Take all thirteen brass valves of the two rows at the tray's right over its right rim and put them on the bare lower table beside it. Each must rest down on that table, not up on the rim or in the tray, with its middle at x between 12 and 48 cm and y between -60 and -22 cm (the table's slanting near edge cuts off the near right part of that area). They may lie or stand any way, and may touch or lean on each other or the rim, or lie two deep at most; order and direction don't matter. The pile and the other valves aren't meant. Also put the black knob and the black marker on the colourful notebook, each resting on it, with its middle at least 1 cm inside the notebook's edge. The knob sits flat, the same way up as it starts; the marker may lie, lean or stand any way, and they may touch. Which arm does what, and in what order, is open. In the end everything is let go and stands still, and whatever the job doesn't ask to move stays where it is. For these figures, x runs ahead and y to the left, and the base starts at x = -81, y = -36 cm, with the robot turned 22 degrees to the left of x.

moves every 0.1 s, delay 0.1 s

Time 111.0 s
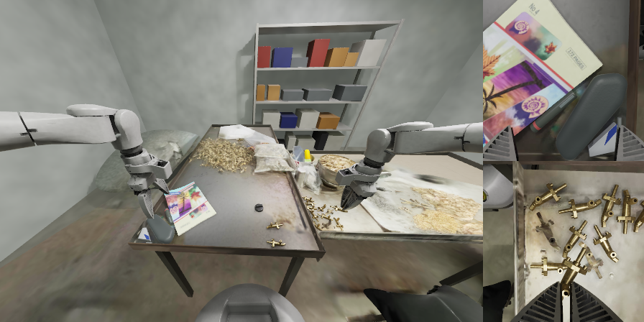C533 R620636357501600501503499600009e628524274 L413614348500600499494499400110e383501272 E500533

R521541493
R509532494
R504524496
R501515497499500500514
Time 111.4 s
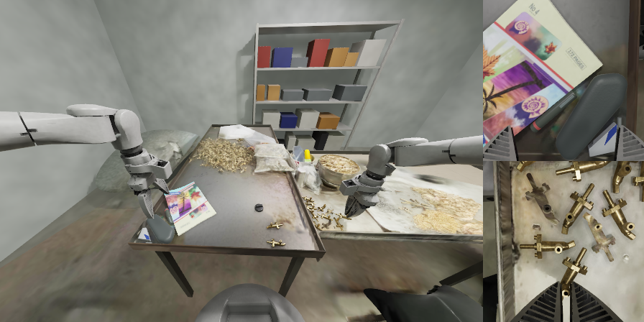C533 R626648356502600500503500600009e628527277 L413614348500600499495499400110e383501272 E500533

R500509498499500500512
R500504499500500501511
R500503499
R500502499
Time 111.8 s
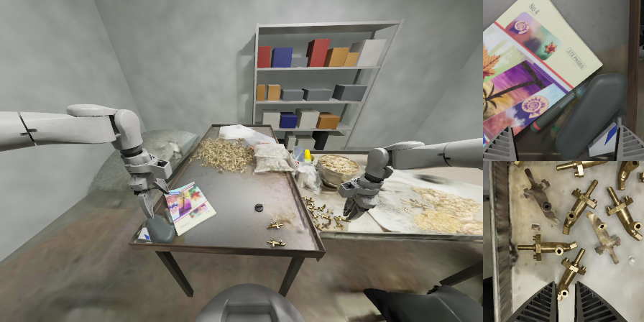C533 R626650355501600499503501600019e627528278 L413614348500600499495499400110e383501272 E500533

R500502499
hold
hold
hold
hold
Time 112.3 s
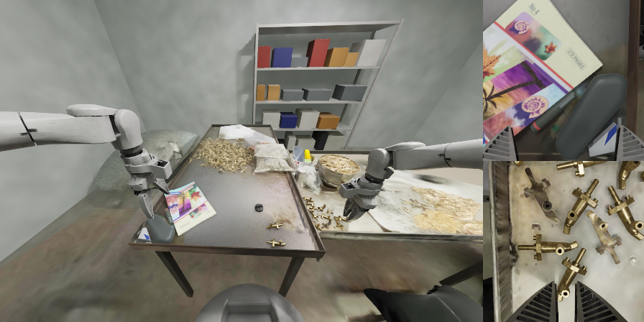C533 R626651355501600499503501600019e627527277 L413614348500600499495499400110e383501272 E500533

hold
R497487499
R494475499
R481465496500499499505
R469462491500498499505
R452465491500496499500
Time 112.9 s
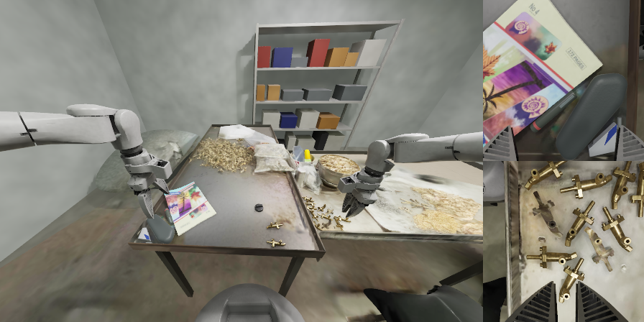C533 R617638354501600499501501600023e628523276 L413614348500600499495499400110e383501272 E500533

R443470489500495499500e498478502
R437479485499495499500
R436483487500495499500
R434487489500494499500
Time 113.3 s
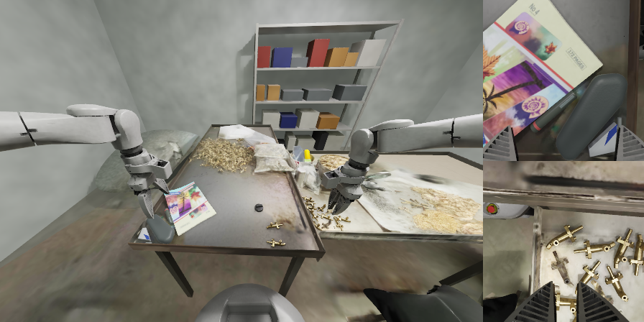C533 R591629350501600499495501600023e626516279 L413614348500600499494499400110e383501272 E500533

R434491488500494499500
R434497484499494499500
R435500483499494499500
R435503483499494498500
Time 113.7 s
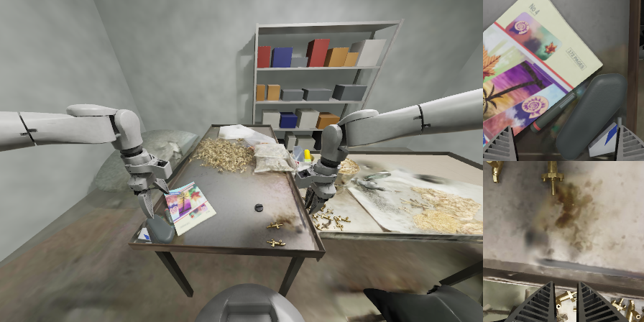C533 R563625346500600500487500599023e618512291 L413614348500600499494499400110e383501272 E500533

R435504482499494498500
R447506484499494498500e468512534
R457508486499494499500e472514528
R473509487498496499500
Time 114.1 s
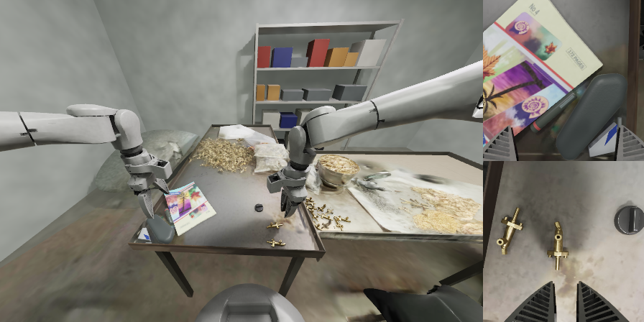C533 R539625342500600501480499598023e606513304 L413614348500600499494499400110e383501272 E500533

R481505492499497499500
R492502498
R499502499
hold
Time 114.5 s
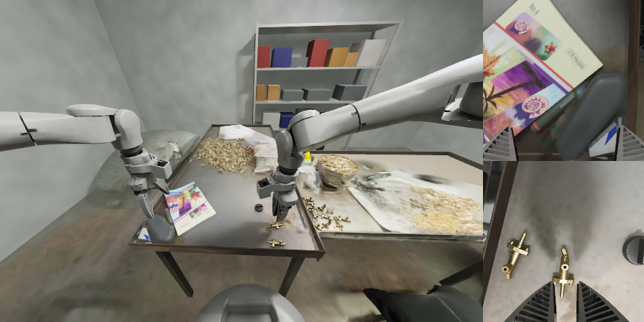C533 R533627340501600500477500597023e601515308 L413614348500600499494499400110e383501272 E500533

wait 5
R494502498
R488505497
R487512496
R490518496
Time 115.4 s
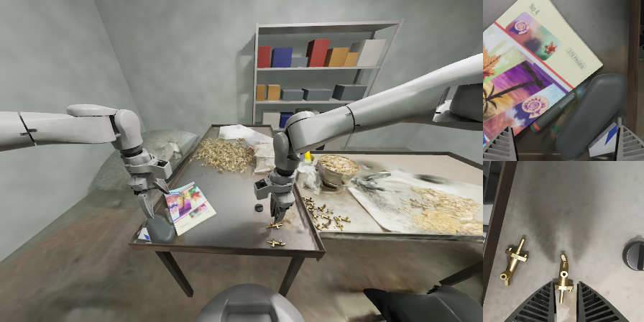C533 R530629340501600500477500597023e599516310 L413614348500600499494499400110e383501272 E500533

R494518496
R497515497
R499510498
R500506499
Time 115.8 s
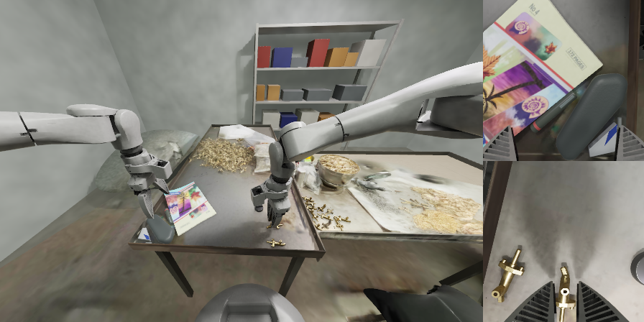C533 R529635339501600500477500597023e597520311 L413614348500600499494499400110e383501272 E500533

R500503500499500500477e497496501
R501502500500500499477e497495501
R502501500500500499491
R503501499500500499492
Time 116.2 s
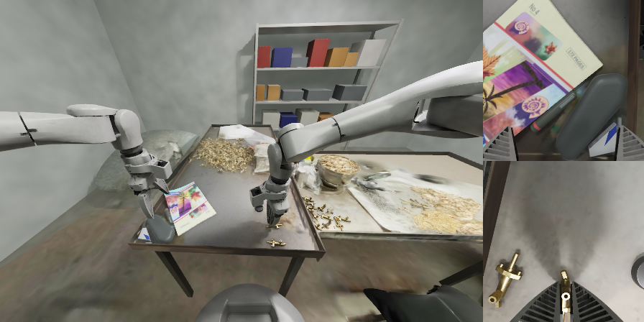C533 R528635339501600500477500597009e596520312 L413614348500600499494499400110e383501272 E500533

R504501498499500500492
R504494498
R504487499
R504477500
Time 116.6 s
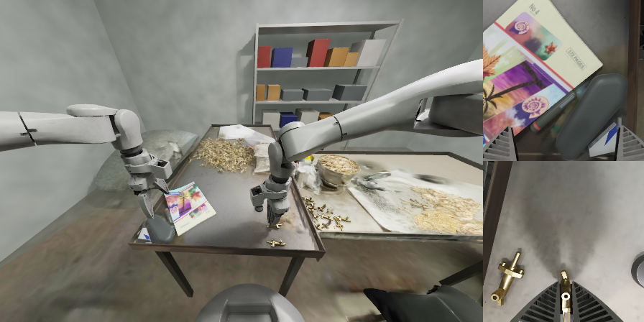C533 R528633339501600499477501597009e597518311 L413614348500600499494499400110e383501272 E500533

R503470500
R503472501
R503476503
R502486501
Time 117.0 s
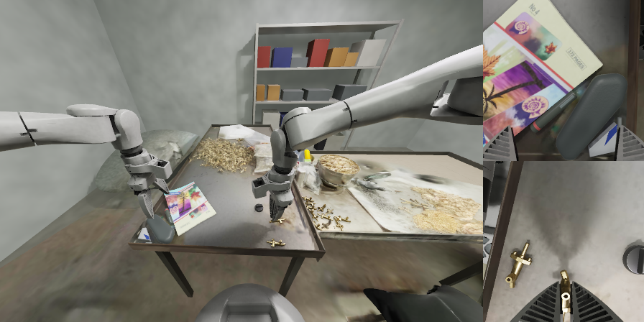C533 R530623339501600498478502597009e598512310 L413614348500600499494499400110e383501272 E500533

R500494501
R500498500
R500498500
hold
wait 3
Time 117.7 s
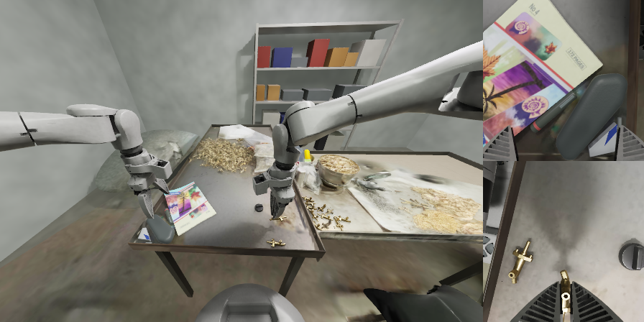C533 R530622339501600499478501597009e599511308 L413614348500600499494499400110e383501272 E500533

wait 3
R511499506
R522498513
R538497522
R547496528
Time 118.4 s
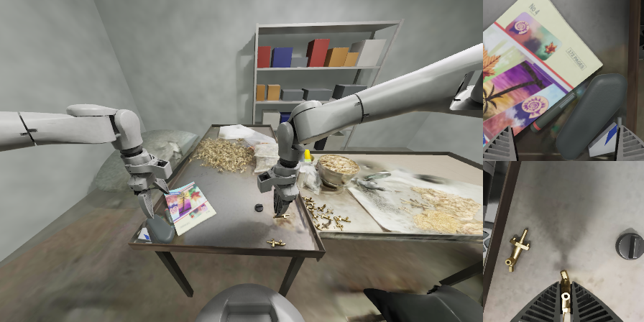C533 R538621344501600499476502597009e604510305 L413614348500600499495499400110e383501272 E500533

R555496533
R559497536
R561500536
R561503535
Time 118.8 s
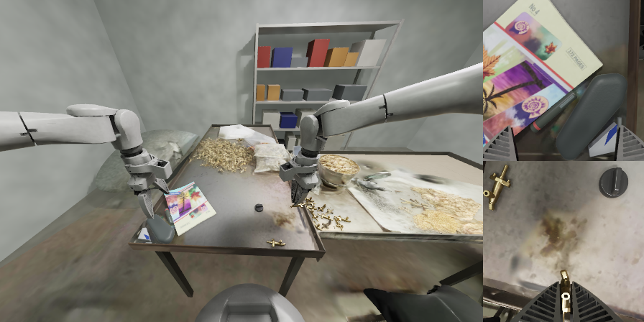C533 R562620358501600499476501597009e613511297 L413614348500600499494499400110e383501272 E500533

R561508534
R562513533
R562522530
R561528528
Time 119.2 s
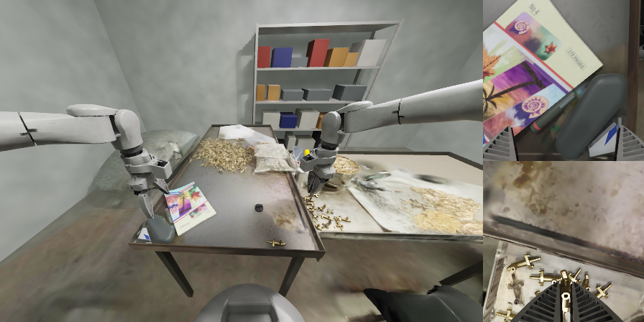C533 R586623373501600500477500597009e616517295 L413614348500600499494499400110e383501272 E500533

R555540524
R549548523
R531548516
R517546508
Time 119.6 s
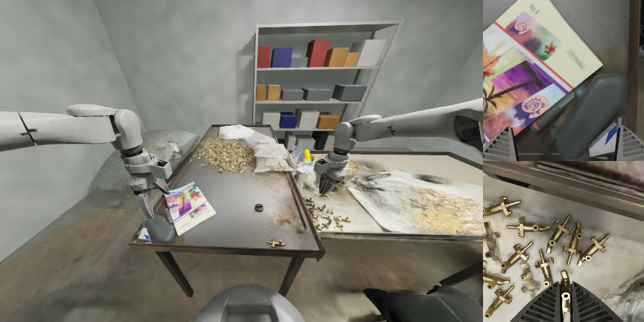C533 R606639382502600499477501597009e613529300 L413614348500600499494499400110e383501272 E500533

R505535503
R500526501
R497515501501500500514
R496509501501500500512e499501501
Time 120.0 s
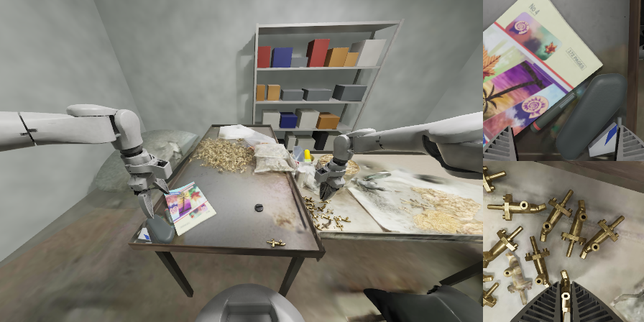C533 R608650383502600499477501597010e609536302 L413614348500600499494499400110e383501272 E500533

R498504500500500500510
hold
hold
hold
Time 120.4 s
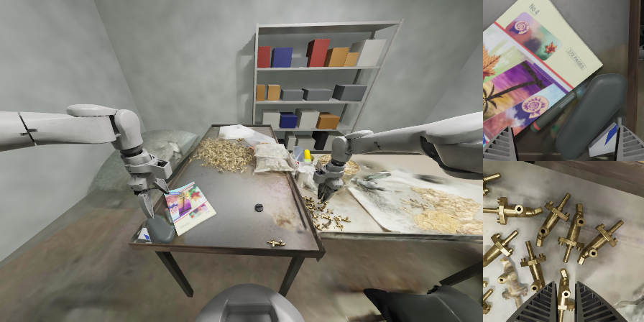C533 R607650383502600500477501597019e609536303 L413614348500600499494499400110e383501272 E500533

R501502499
R501502499
R501502499
R500502499
R500502498
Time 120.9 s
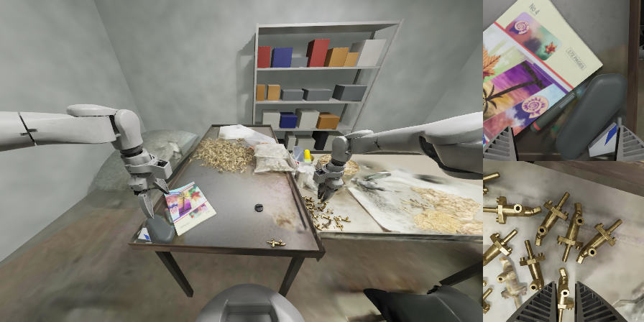C533 R608650384502600500477501597019e609536303 L413614348500600499494499400110e383501272 E500533

R500502498
R500502498
R501501498
R501501498
R501501499
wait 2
R499489497
R497476496
R486463489501498500505
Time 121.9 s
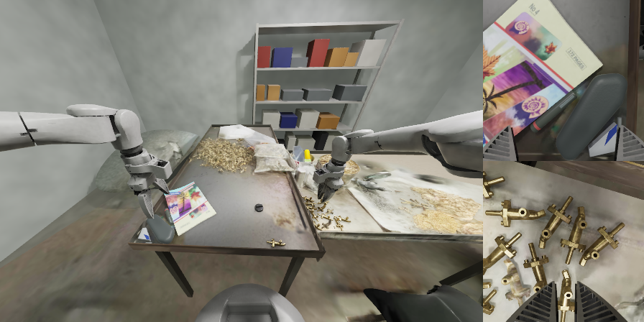C533 R606647382501600499477502597019e611532301 L413614348500600499494499400110e383501272 E500533

R477458481501494500505
R463459472501490501500
R455464466501488500500
R450473461501487500500
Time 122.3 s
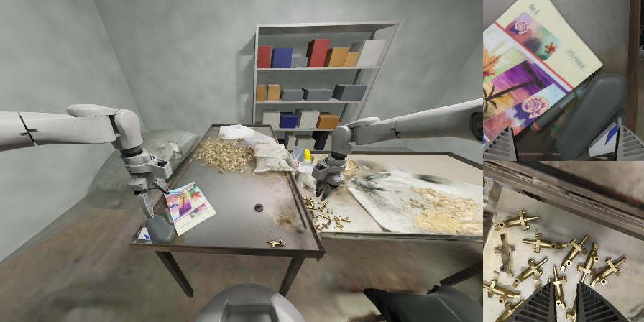C533 R592633370501600498464502593023e617521294 L413614348500600499494499400110e383501272 E500533

R448478461501486500500
R448484459501486500500
R448488459502486500500
R447493458501486500500
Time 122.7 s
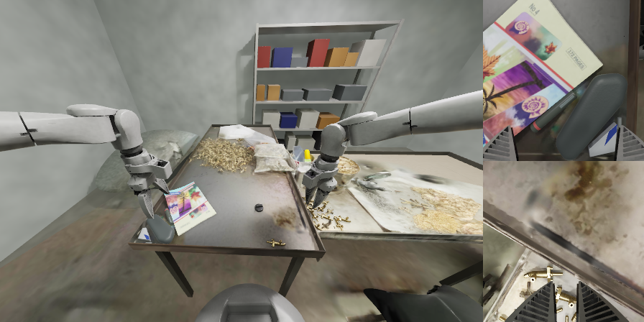C533 R571627352502600499446501584023e619513290 L413614348500600499494499400110e383501272 E500533

R447495457501486500500
R445497457501486500500
R443497459501486501500
R453499465501486500500
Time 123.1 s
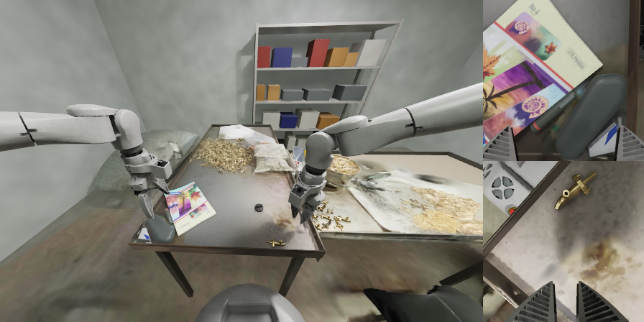C533 R549626334501600500431501573023e616508292 L413614348500600499494499400110e383501272 E500533

R462502469500485500500
R472501479500488500500
R480501486500492500500
R489500494501496501500
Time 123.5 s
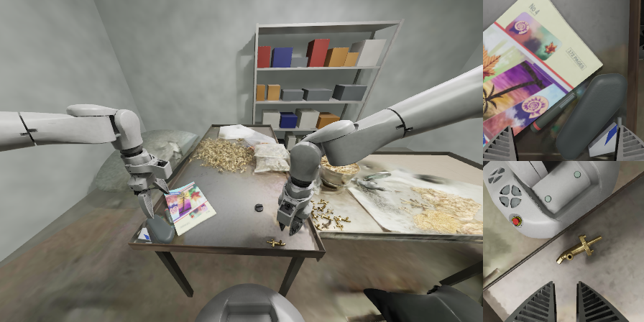C533 R538627324502600500421502561023e611506298 L413614348500600499494499400110e383501272 E500533

R494499499
R497499502
R497499503
R497499503
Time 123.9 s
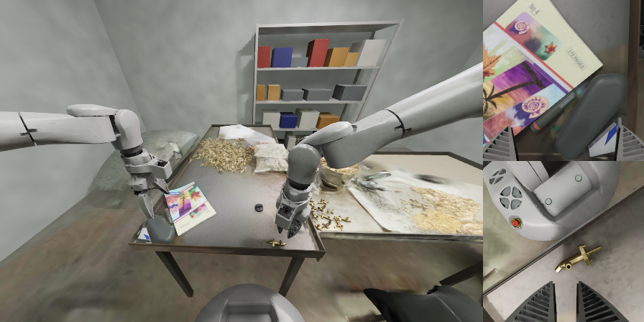C533 R537627324501600500420501560023e610506298 L413614348500600499494499400110e383501272 E500533

R498499502
R498499502
R498499503
R498499503
R498499503
R498499503
R498499503
R498499502
R498499501
R498499501
R498499501
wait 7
R499499500500492500500
R497499500499484500500
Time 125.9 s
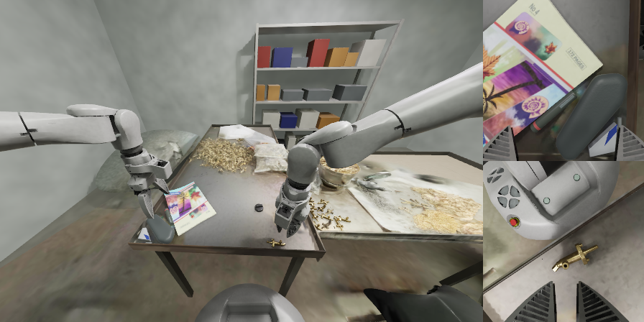C533 R536626325501600501417500556023e610506299 L413614348500600499494499400110e383501272 E500533

R497499498499474499500
R498499498500467499500
R498500497499465499500
R497501497499465498500
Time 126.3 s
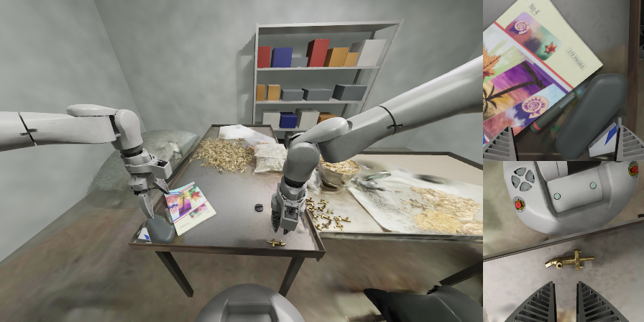C533 R533625325500600502401500516023e608505300 L413614348500600499494499400110e383501272 E500533

R496503497499464499500
R495503497499463500500
R498503497499472499500
R499502497499480499500
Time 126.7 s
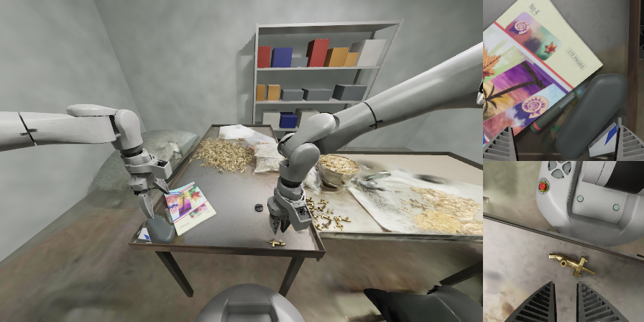C533 R531626324500600502405501469023e604505303 L413614348500600499494499400110e383501272 E500533

R500501498499490500500e498506503
R501501498e501506501
R502501499
hold
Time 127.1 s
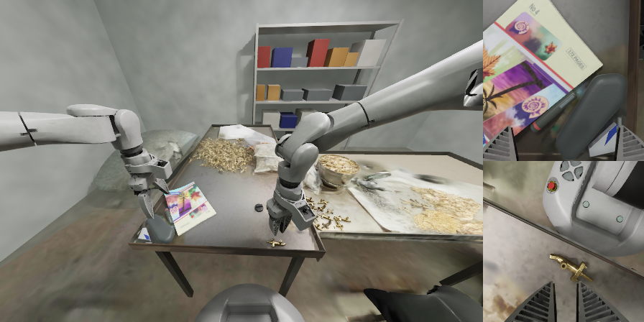C533 R531627324500600501408500461023e603506304 L413614348500600499494499400110e383501272 E500533

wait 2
R504502495
R507505488
R508512487
R510519489
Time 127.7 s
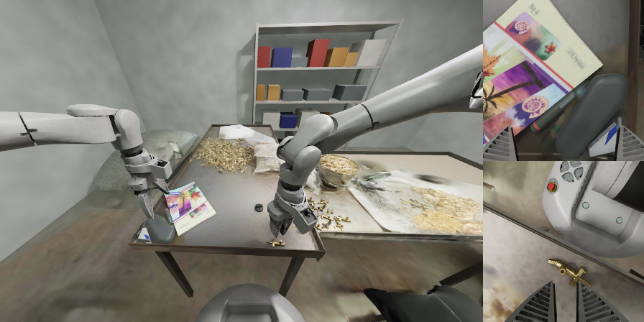C533 R532628321499600502408500460023e604507304 L413614348500600499494499400110e383501272 E500533

R507520491
R504518493
R503514495
R504510495
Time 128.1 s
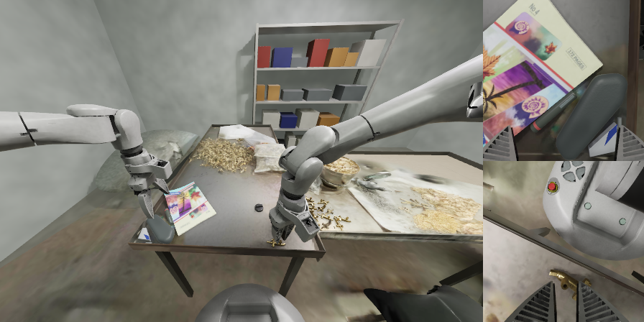C533 R533634320499600502408500460023e605510304 L413614348500600499494499400110e383501272 E500533

R504506497499501499477
R504504497500501499477
R504504497500501499493
R504503497499501499493
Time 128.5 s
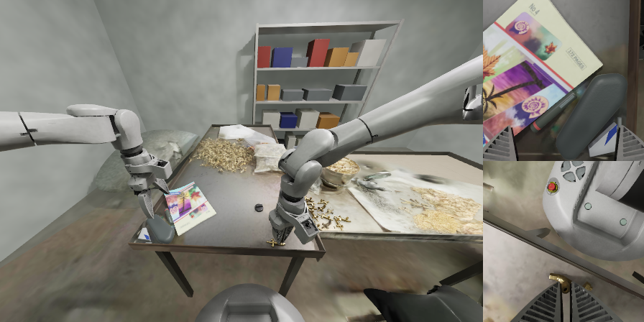C533 R533634320500600502408501460008e605510304 L413614348500600499494499400110e383501272 E500533

R504503497499500499493
R504496497
R504489497
R505478499
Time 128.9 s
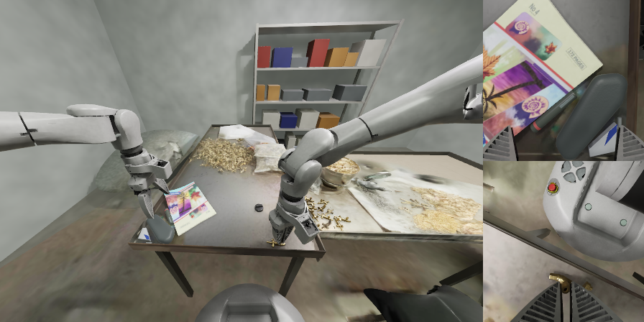C533 R533633319500600502408501460008e605509304 L413614348500600499494499400110e383501272 E500533

R504470501
R503472503
R504477504e507493492
R503487502e505499495
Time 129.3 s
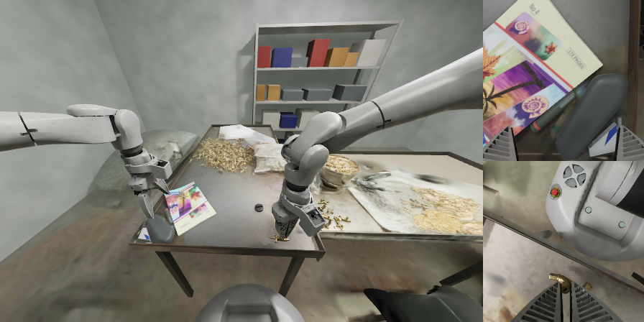C533 R535623319501600501408501460008e607505301 L413614348500600499494499400110e383501272 E500533

R501495501
hold
hold
R507498510500506500493
R515498520500511500493
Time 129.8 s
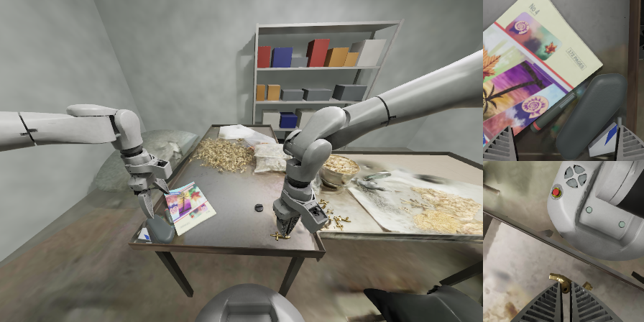C533 R535621321500600502407501462008e609505299 L413614348500600499494499400110e383501272 E500533

R530499531500517500493
R540500536499522500493
R549500540499524500493
R555500541500524500493
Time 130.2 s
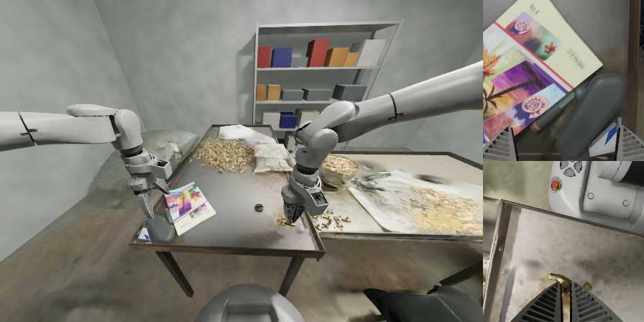C533 R549620336500600501401501489008e614507295 L413614348500600499494499400110e383501272 E500533

R559502538500524500493
R561503535499524500493
R563506530499523500493
R565510527499523499493
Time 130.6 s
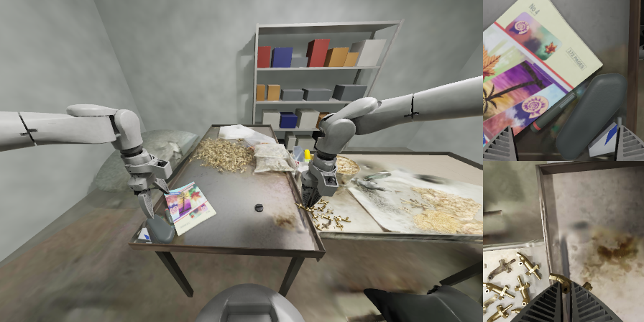C533 R572620353501600502402500521008e619511290 L413614348500600499494499400110e383501272 E500533

R566514521498524500493
R567517519498524500493
R567523516499523499493
R566528513499523499493
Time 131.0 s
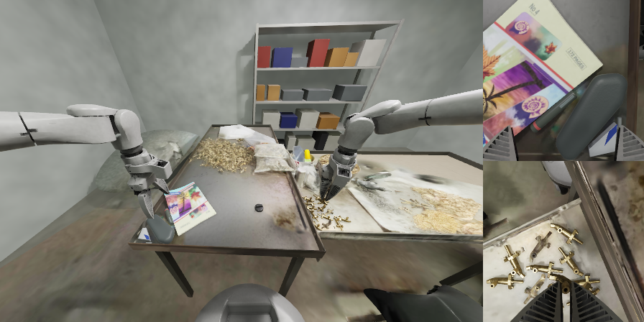C533 R598625364501600502414500551008e621518288 L413614348500600499494499400110e383501272 E500533

R561538509498524500493
R558546506498524500493
R540547501498518500493
R524543500499512499493
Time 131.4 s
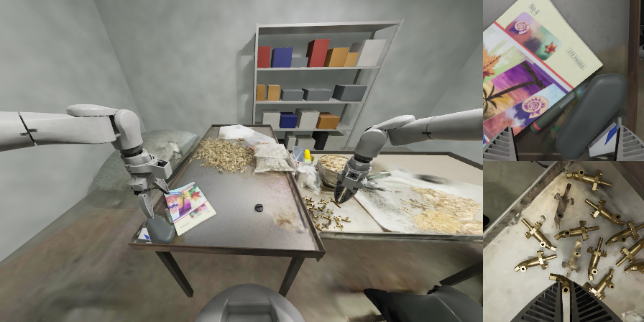C533 R620640368501600500434500575008e620526291 L413614348500600499494499400110e383501272 E500533

R510533500499506500493
R505524499
R500515498500500500514
R499510498500500500513
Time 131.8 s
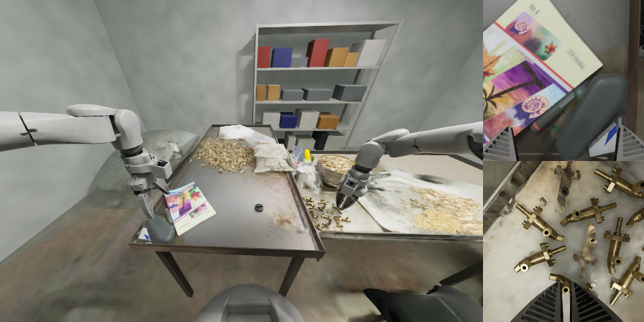C533 R623650368501600500438501579009e618532293 L413614348500600499494499400110e383501272 E500533

R500505499500500500511
R501503499
hold
hold
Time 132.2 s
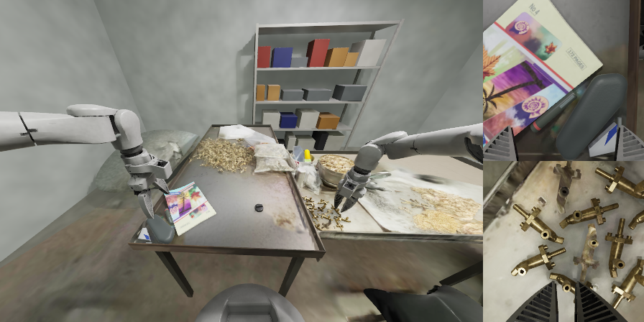C533 R623650368501600500438501579019e618532293 L413614348500600499494499400110e383501273 E500533

R500491499 L499505502500493500500
R500480499 L498510505500485500500
R500465500500504500500 L498518506499475500500e511492520
R500456500500508500500 L497524507499468501500e514494526
R499449500500513499531 L493523507499466502500
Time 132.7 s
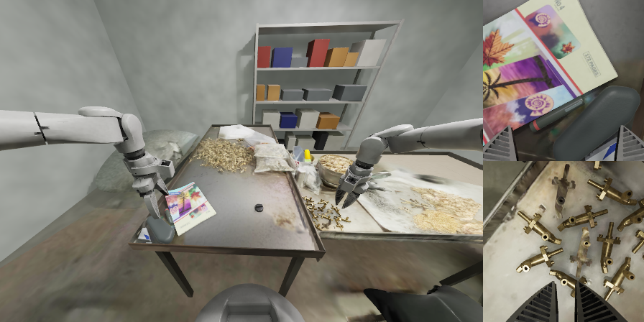C533 R622639368501600500442501581019e620527290 L413619351501600500527500404110e386501278 E500533

R496445500500516499531 L494523502498466501500
R493452501501517500516 L495520497498474501500
R493461501501518500500 L495517494497482502500
R495474499500514500500 L497510495498491501500
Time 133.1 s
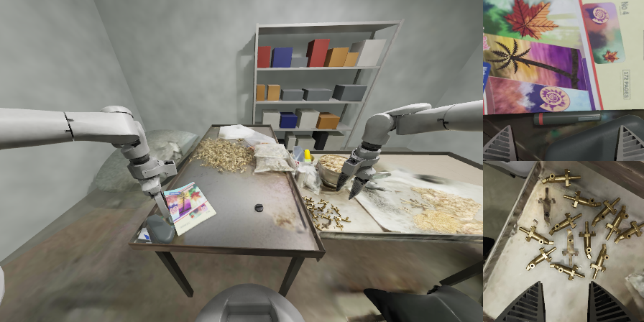C533 R619620369501600500462501593049e623519286 L411625353501600500561500421110e389502284 E500533

R496484499500510500500 L498506495499497500500
R499494497499506500500e499488499 L500502498e503494501
R501499496e499490500 Le504493502
R502498500 L501495506
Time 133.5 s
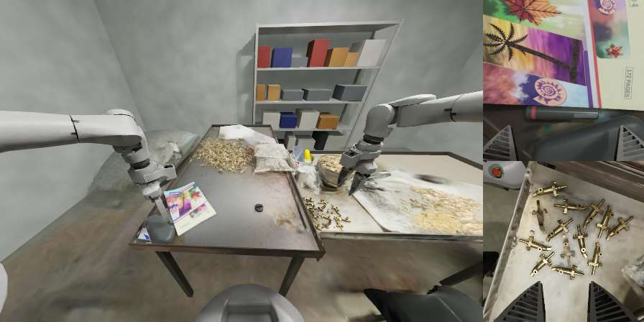C533 R617616368501600499471501596049e623515285 L410627351500600499563499423110e389503286 E500533

L502497502
R502502497
R502502497
R502502497
R502502497
R502502497
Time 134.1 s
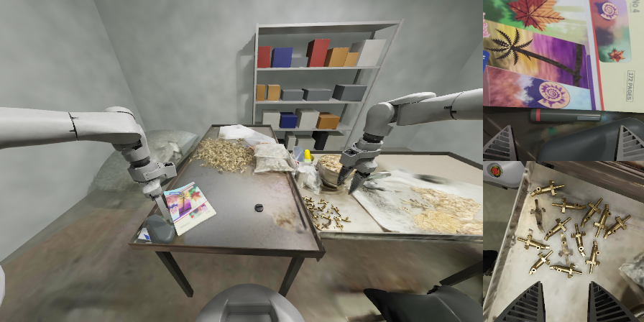C533 R617615369501600500471501596049e623515285 L411626352500600499563499422110e389502285 E500533

R502502497
R501501498
hold
hold
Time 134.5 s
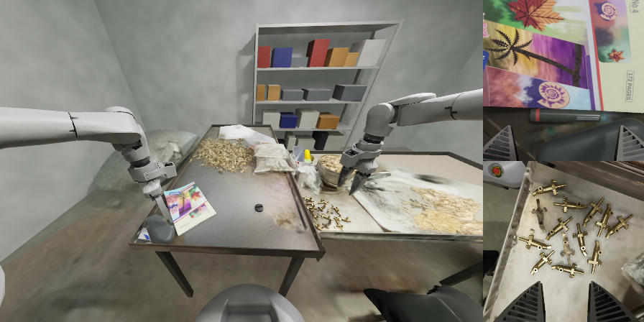C533 R618615368501600499471501596049e623515285 L411626352501600499563499422110e390502286 E500533

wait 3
L503507502
L505513505
L504521503
L502525500
L501523499e506505510
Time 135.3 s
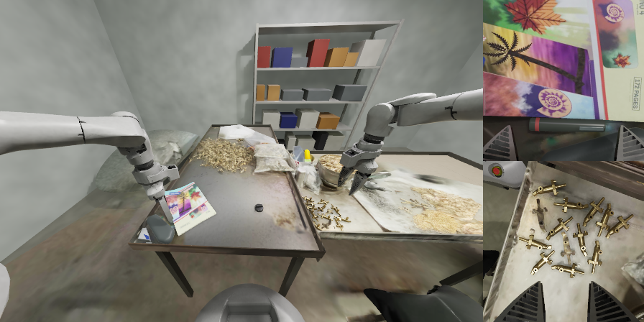C533 R618615368501600499471501596049e623514285 L412633353500600500563500423110e391504288 E500533

L501519499e506502510
L501509504
L501505503
L500504500499500500470
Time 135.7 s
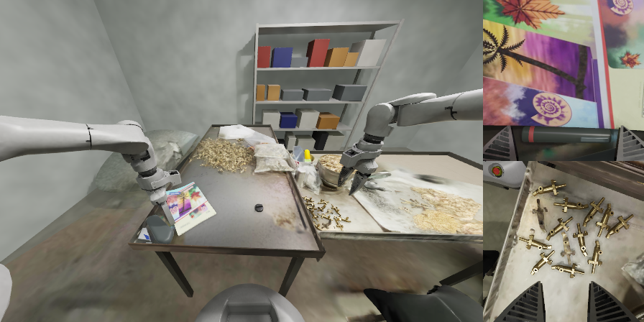C533 R618616368501600499471501596049e623514285 L412638353500600499563499422110e392505291 E500533

L500502500499500500470
L501502499500500500486
L501502499500500500487
L501501499500500500487
